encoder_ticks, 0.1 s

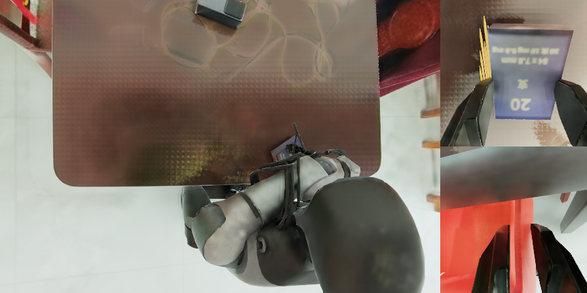R joints 39 -7 -8 -5 16 0 34, 67 -206 -75, 70 20 -69, 1 -96 -27, 16. L joints -125 -38 -120 49 -7 -46 -72, 154 -120 36, 41 28 -87, 72 49 49, 50. Camera 133 227 728, 5 -20 -98, 2 -98 20
2497,1966,1957,1992,2232,2053,2438,16,621,1618,684,2607,1969,1527,1229,50

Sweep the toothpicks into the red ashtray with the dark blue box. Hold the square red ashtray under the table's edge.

2497,1966,1957,1992,2232,2053,2438,1,596,1582,723,2617,2010,1495,1277,39
